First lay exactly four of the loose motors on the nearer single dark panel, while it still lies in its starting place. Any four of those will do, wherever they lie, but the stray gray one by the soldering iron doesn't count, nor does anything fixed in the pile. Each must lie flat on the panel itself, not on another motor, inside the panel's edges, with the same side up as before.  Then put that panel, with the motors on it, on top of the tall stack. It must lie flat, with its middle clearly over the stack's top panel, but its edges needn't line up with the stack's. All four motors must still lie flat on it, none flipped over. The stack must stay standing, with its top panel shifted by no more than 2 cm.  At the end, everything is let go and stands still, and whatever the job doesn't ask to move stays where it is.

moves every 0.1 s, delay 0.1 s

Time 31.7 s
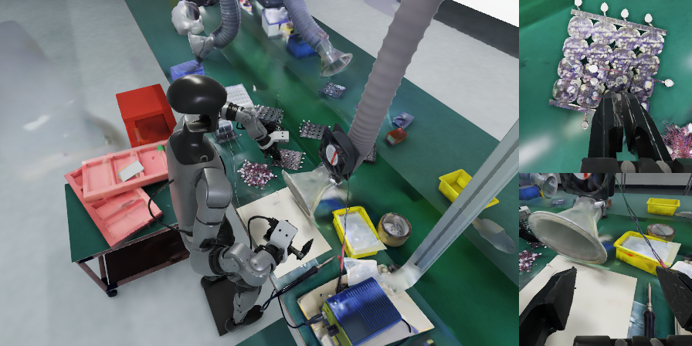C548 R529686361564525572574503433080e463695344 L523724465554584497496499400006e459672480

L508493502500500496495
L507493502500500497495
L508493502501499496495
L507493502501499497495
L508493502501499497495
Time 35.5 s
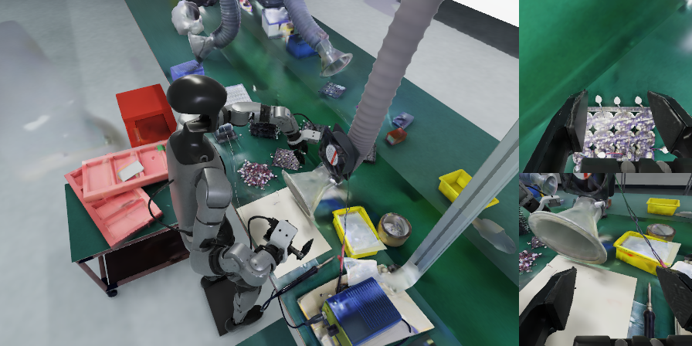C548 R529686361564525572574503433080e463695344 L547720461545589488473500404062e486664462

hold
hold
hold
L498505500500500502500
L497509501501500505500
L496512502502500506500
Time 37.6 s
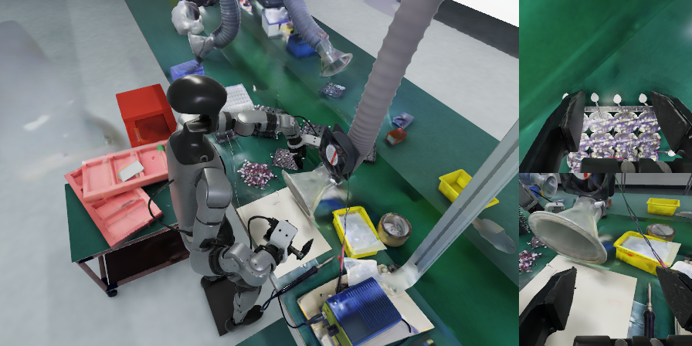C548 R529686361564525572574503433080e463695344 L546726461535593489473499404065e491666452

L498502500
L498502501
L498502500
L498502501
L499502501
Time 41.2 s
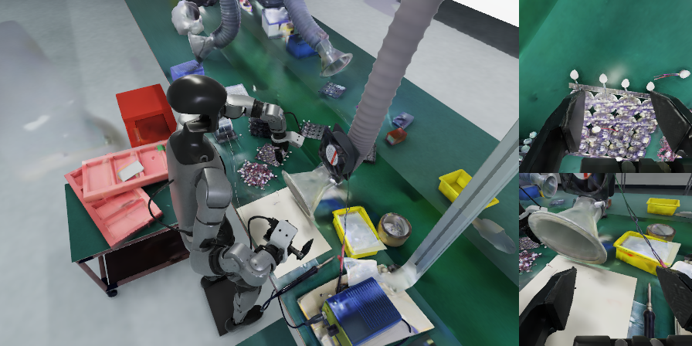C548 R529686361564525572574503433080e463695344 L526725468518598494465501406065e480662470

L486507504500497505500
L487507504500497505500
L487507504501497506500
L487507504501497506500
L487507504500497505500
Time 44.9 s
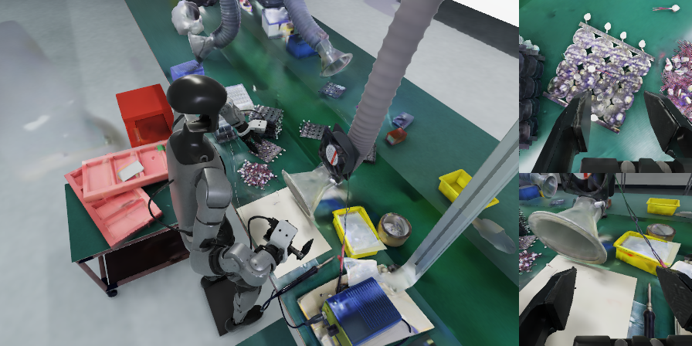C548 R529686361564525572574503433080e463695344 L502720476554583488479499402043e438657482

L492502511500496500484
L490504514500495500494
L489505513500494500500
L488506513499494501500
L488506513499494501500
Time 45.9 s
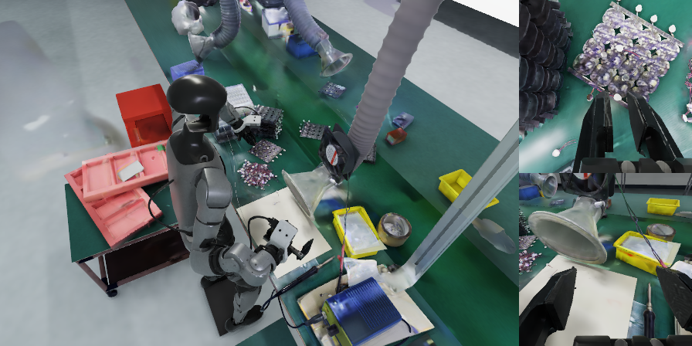C548 R529686361564525572574503433080e463695344 L498720484556583495489501401017e435654481

L497504499
L497503499
L498502499
hold
hold
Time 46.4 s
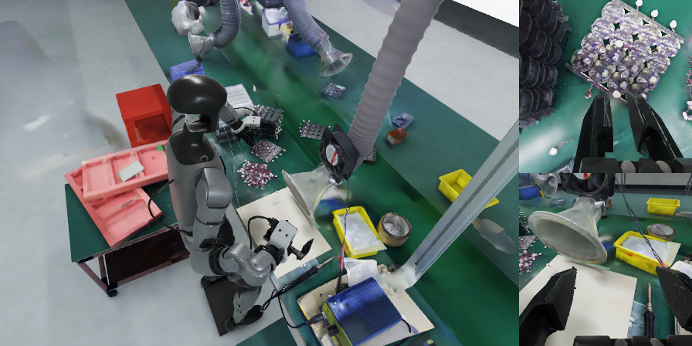C548 R529686361564525572574503433080e463695344 L497721484555583494489500401017e435655481

hold
L500504500
L500508500
L500510500
L499510501
L500507502
L500503502
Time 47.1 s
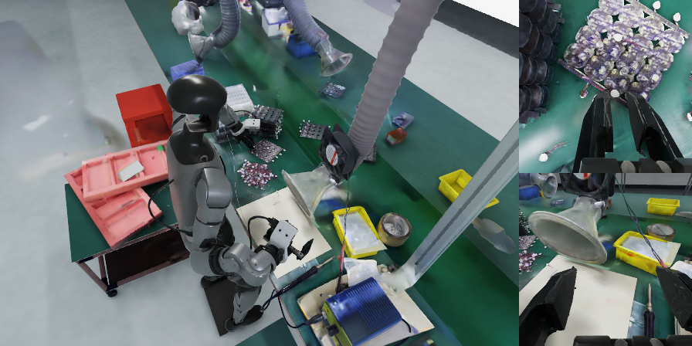C548 R529686361564525572574503433080e463695344 L497724483555583493490498401017e435656482

L500502501
L500502501
L500502501
L500502501
hold
hold
L500502501
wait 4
L500502501501500500483
L500502501501500500483
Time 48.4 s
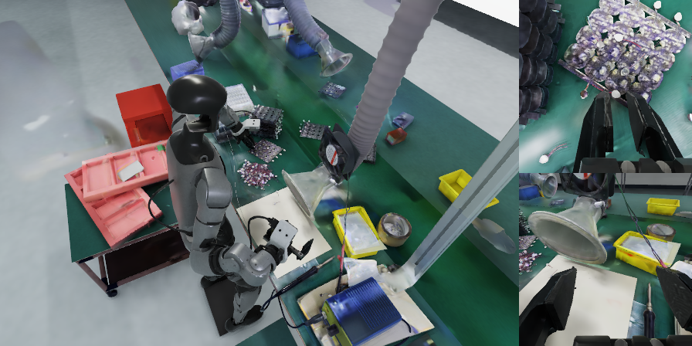C548 R529686361564525572574503433080e463695344 L497724483555583492489498401012e435656482

L499502503502500500493
L499501503502500500494
L499494503502500501494
L499487503501499501494
L505485499
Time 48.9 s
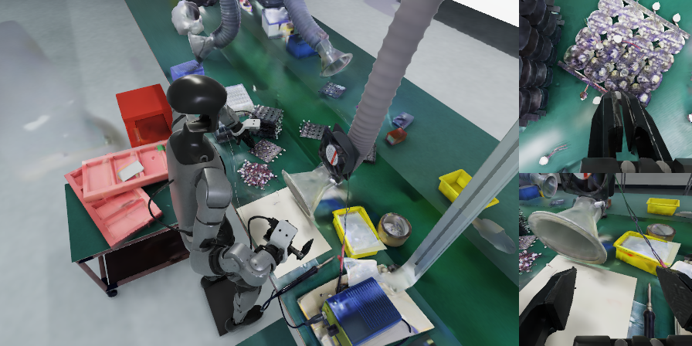C548 R529686361564525572574503433080e463695344 L496724484555583493489499401006e436656482

L515485492
L521491489
L522495489
L521498491
L520499493
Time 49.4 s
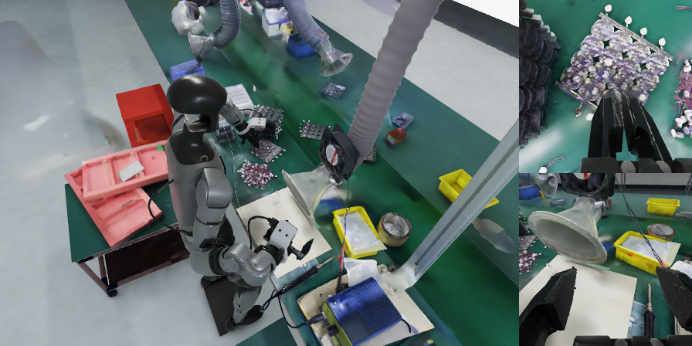C548 R529686361564525572574503433080e463695344 L503721480555583493489498401006e439657482

L513501497
L508503499
L504504502
L503506501
L502503501
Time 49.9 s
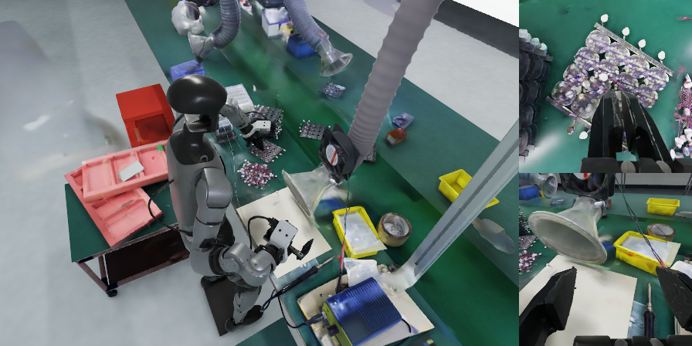C548 R529686361564525572574503433080e463695344 L506723478554584493490498401006e442661483

L502500500
L502498500
L502498500
L502498500
L502499500
L502499499
L502499499
hold
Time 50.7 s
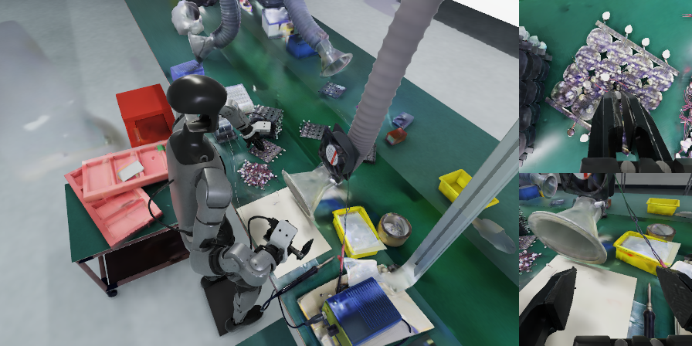C548 R529686361564525572574503433080e463695344 L507724479555583493490499401006e443661483

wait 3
L501499500501500500514
L500499500501500500510
L500499500500500500507
hold
L500490501
L500480501
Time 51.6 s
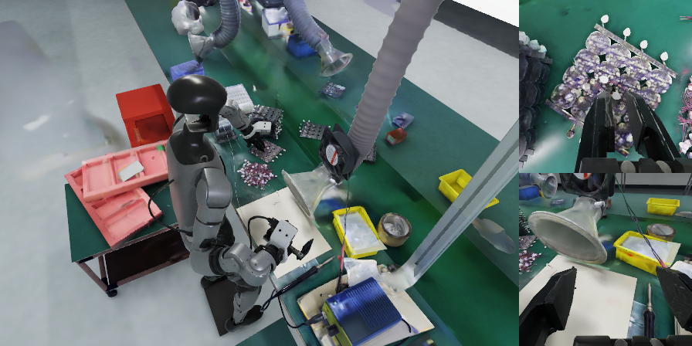C548 R529686361564525572574503433080e463695344 L507723479555583494489500401015e444661483

L508483494501502509500
L516492486502504517500
L518503485503504524500
L515507488504503525500
L513511490504503527500
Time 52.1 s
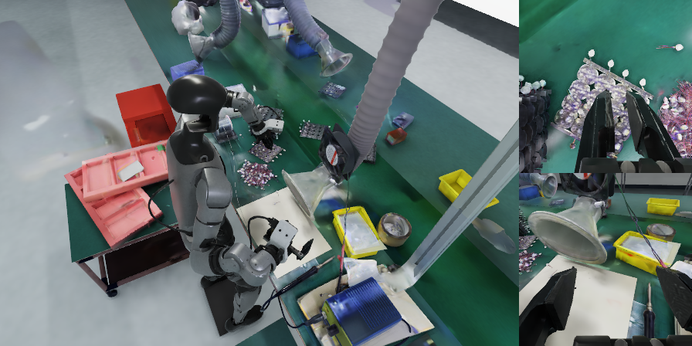C548 R529686361564525572574503433080e463695344 L516717473542591493482501402015e457661481

L514510492505503527500
L516508494506503525500
L513508501508501525500
L506506506506499516500
L499501521508496507500
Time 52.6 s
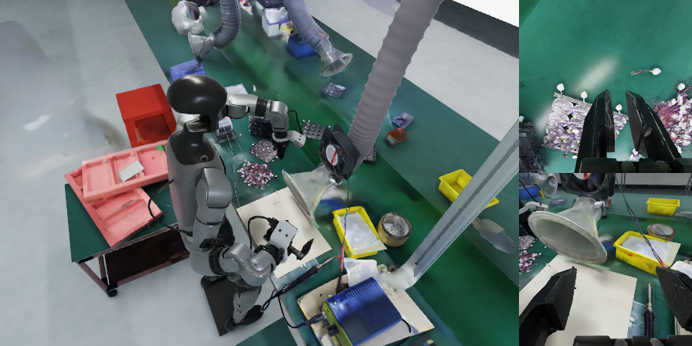C548 R529686361564525572574503433080e463695344 L525720463507600494473496404015e484659466

L497498517504497502500
L499499508503500501500
L500498508503500500500
L501498505
L501498504
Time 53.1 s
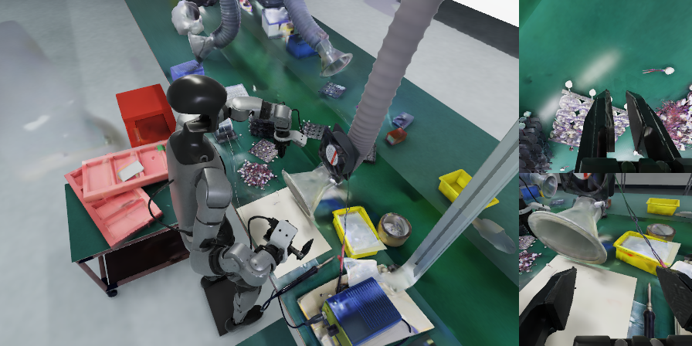C548 R529686361564525572574503433080e463695344 L524721466503600497476498403015e487659462

L501499503
L500499502
hold
hold
hold
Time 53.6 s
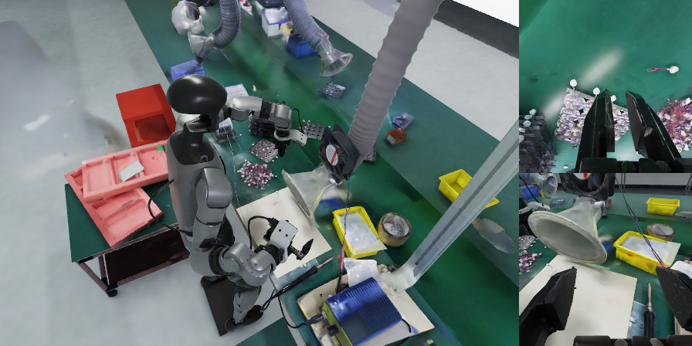C548 R529686361564525572574503433080e463695344 L524720467503600499475500403015e487658462

hold
L500500499500499500540
L501500499500499500540
L501500499500500500540
L500500499500500500526
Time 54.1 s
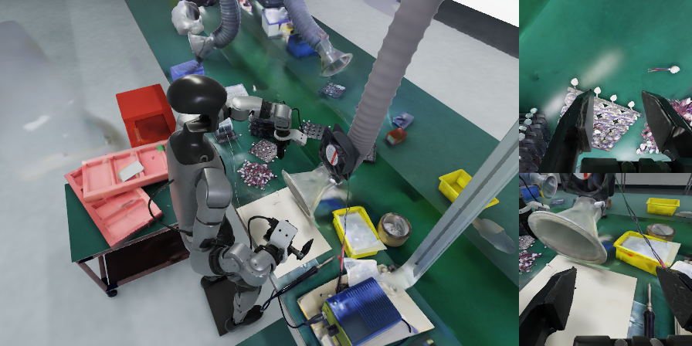C548 R529686361564525572574503433080e463695344 L524720468503600499476500403054e487658462

L500500500500500500514
hold
hold
hold
hold
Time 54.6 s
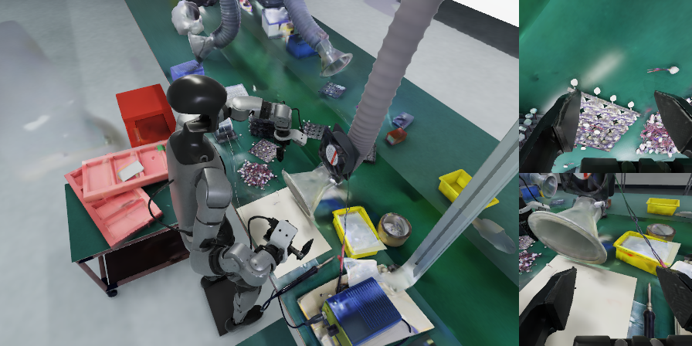C548 R529686361564525572574503433080e463695344 L524720468503600499476500403073e487659462

L500504500
L500508500
L500512499
L499514500
L499514500
L499513500
L499510501
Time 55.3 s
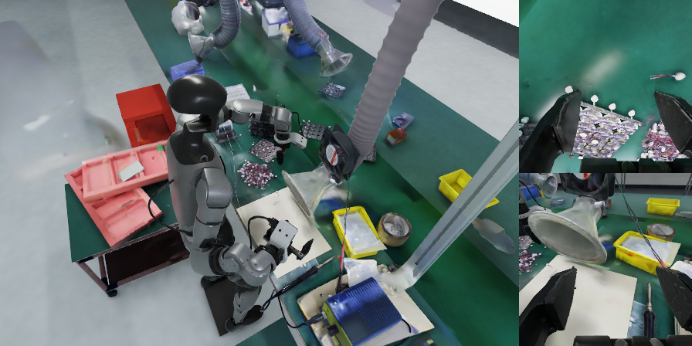C548 R529686361564525572574503433080e463695344 L524724467503600499476500403073e487661461

L499505501
L499503501
L499503501
L498503501
L498503501
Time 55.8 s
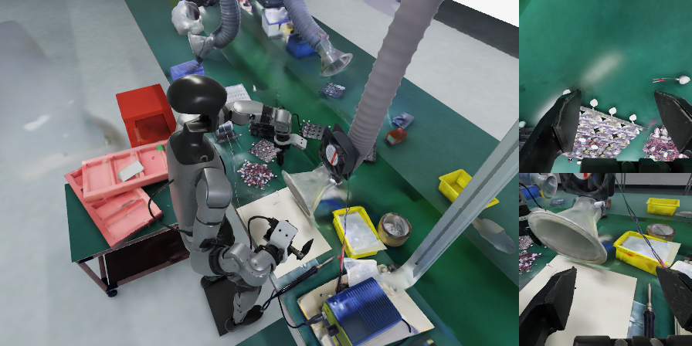C548 R529686361564525572574503433080e463695344 L525726467504600499476500403073e487662461

L498503501
L498503501
L498502501
L498502501
L498502501
L498502501
L498502501
L497504503500500502500
L495505504
L494506506
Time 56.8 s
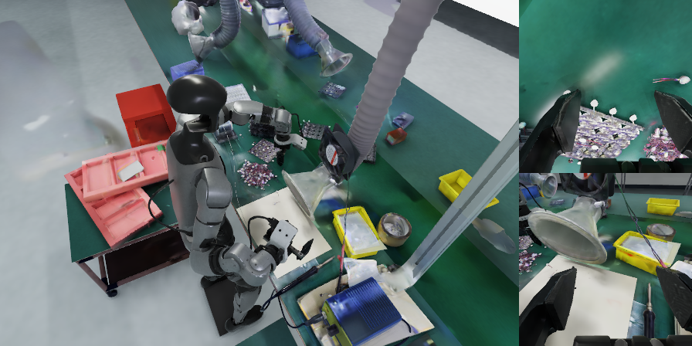C548 R529686361564525572574503433080e463695344 L525726467504600498476499403074e487662461

L493506506500500503500
L492506506
L491505507501499503500
L490505506
L490506506
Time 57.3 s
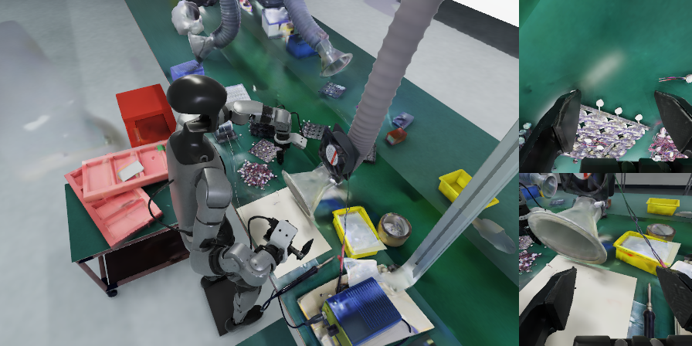C548 R529686361564525572574503433080e463695344 L525726469504600498474499403074e487662461

L490506507501499503500
L490506507501499503500
L490506507501499503500
L489506508501498503500
L489506508501498503500
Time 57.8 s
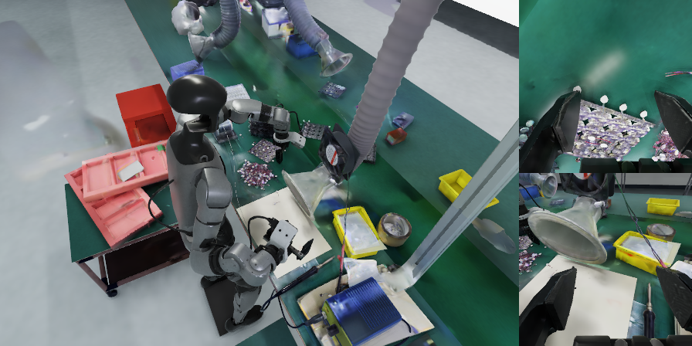C548 R529686361564525572574503433080e463695344 L524726470505600498474499404074e486661463

L488506508501498503500
L487506509501497503500
L486506510501497503500
L486506510501497504500
L485506511501496504500
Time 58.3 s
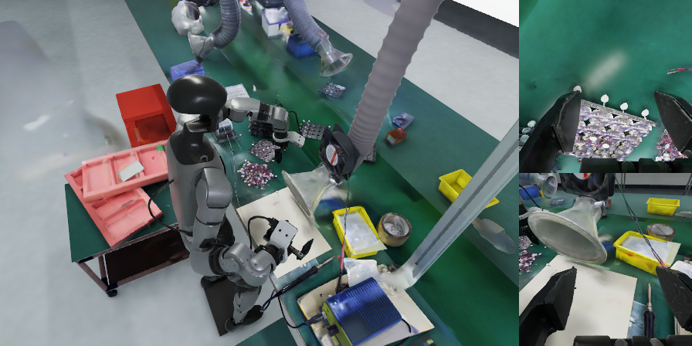C548 R529686361564525572574503433080e463695344 L524726471506600497472499404073e485661464

L484506512501496505500
L483506512501496505500
L482506513502495505500
L481506514502495505500
L480506513502495505500
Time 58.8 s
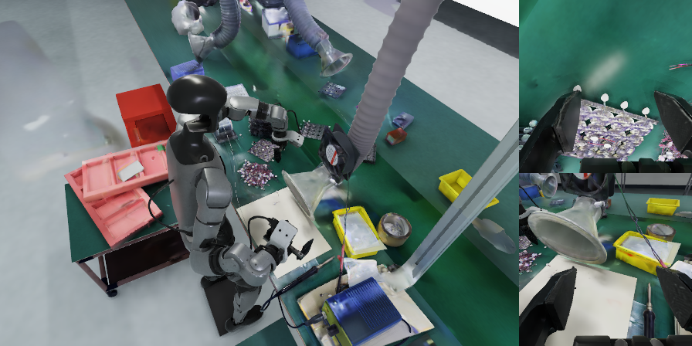C548 R529686361564525572574503433080e463695344 L523725471507600496471499404073e483661466

L480506513502495506500
L480506512502495506500
L480506511501495506500
L480506511501495506500
L480507510501495506500
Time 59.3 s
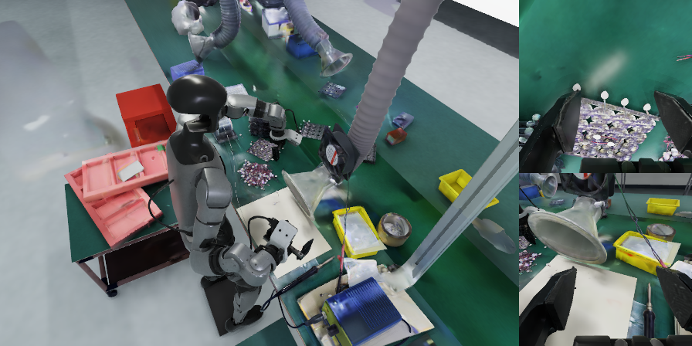C548 R529686361564525572574503433080e463695344 L521725473507600497471500404073e482660468

L480507509501495506500
L479507509501495506500
L478507509501495506500
L478507509501495506500
L477507508500495507500
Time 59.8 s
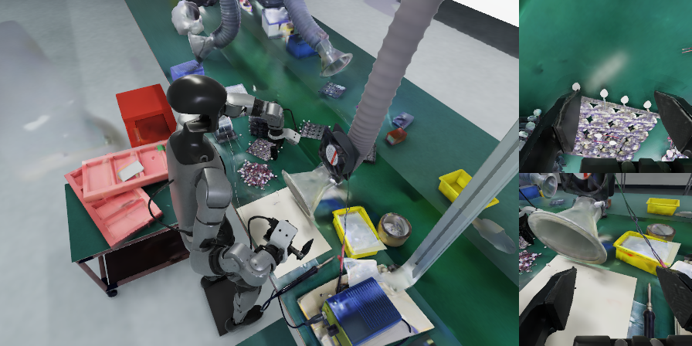C548 R529686361564525572574503433080e463695344 L520725474509600498470500404073e480660470

L477507508500495507500
L477507507500495507500
L477508507500495507500
L477508507500495507500
L476508506500495508500
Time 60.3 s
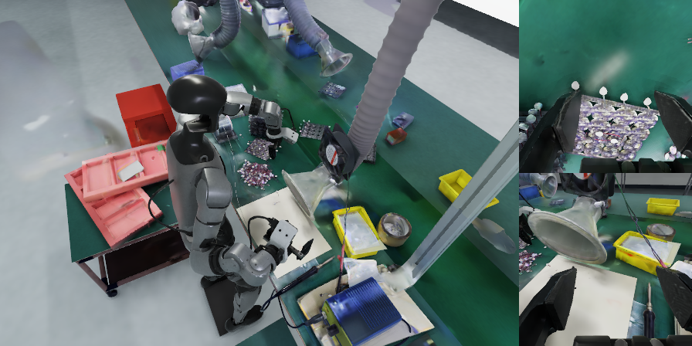C548 R529686361564525572574503433080e463695344 L519725475509600498470501404073e478660472

L477508506500495508500
L478508505500494508500
L479508505500494508500
L480508504500495508500
L480508504499495508500
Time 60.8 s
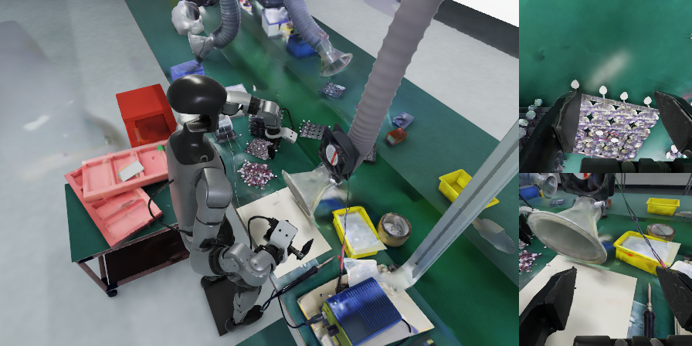C548 R529686361564525572574503433080e463695344 L518725476509600499471502404073e477660472

L480508504499495508500
L480508504499495507500
L480508505500495507500
L480508504499495508500
L481508504499495508500
L481508505500495508500
L481508504500496508500
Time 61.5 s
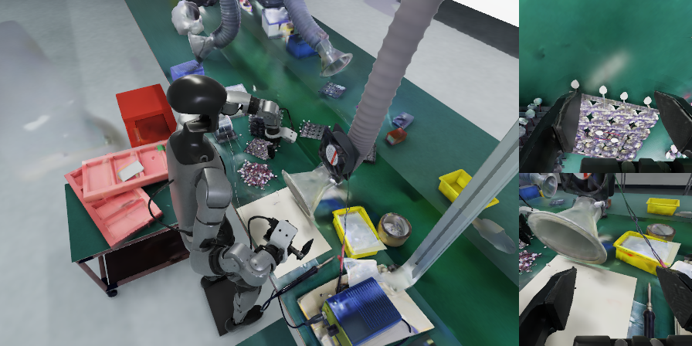C548 R529686361564525572574503433080e463695344 L518725476510600499472502404073e477660472

L481508504500496508500
L500500500500500500500
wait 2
L497501500
L499499498500501503478
L501497497501502505478
L499497495501505510487
L499496499504507513500
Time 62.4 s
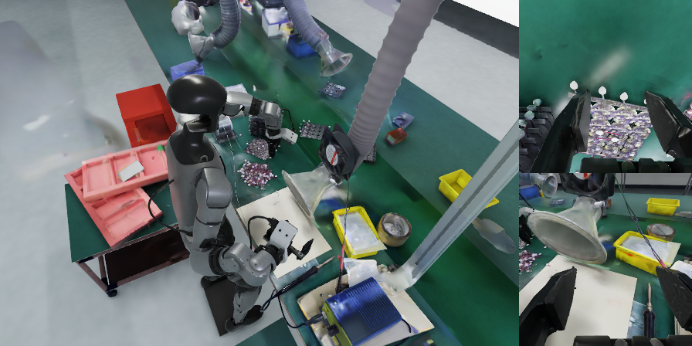C548 R529686361564525572574503433080e463695344 L517725475505600500469502405053e479660470

L499495502505509514500
L499494503506510514500
L498494507507509514500
L498494508507509515500
L499494509505505509500
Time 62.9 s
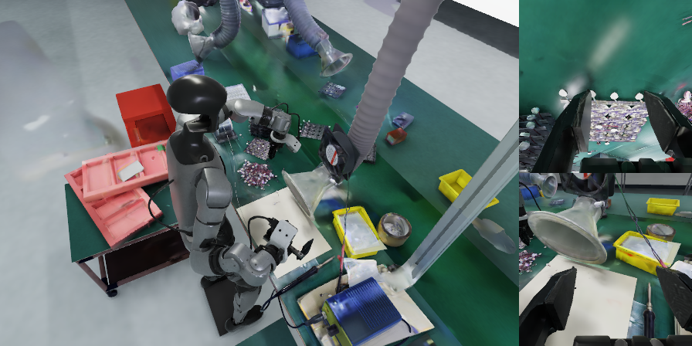C548 R529686361564525572574503433080e463695344 L516725473483598507454499411052e487661460

L500495506503502504500
L500495506
L501496505
L502496503
L501496503
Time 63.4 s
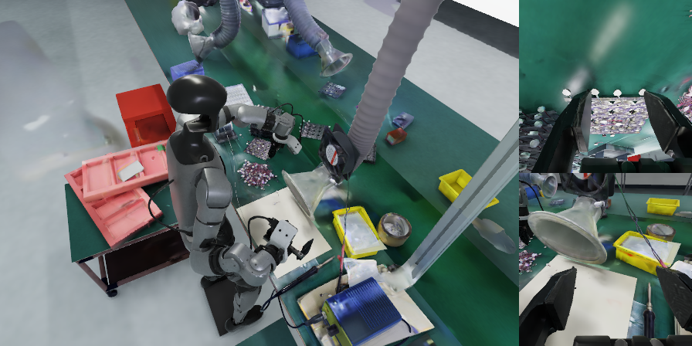C548 R529686361564525572574503433080e463695344 L516725474477597511451498413052e489663456

L501496503
L501497502
L502497501
L501498501
hold
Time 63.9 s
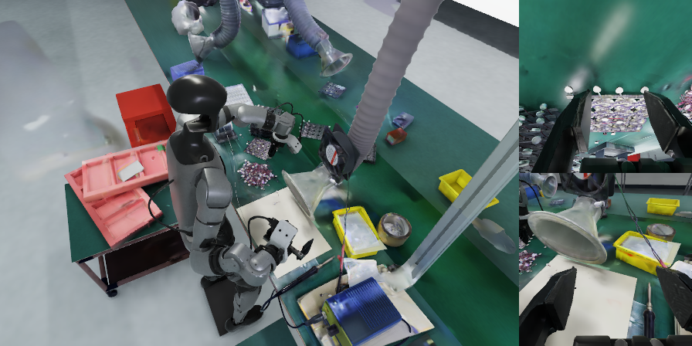C548 R529686361564525572574503433080e463695344 L516724475477597511451499413052e489663456

hold
hold
hold
L501503499499501499514
L501507498499501499514
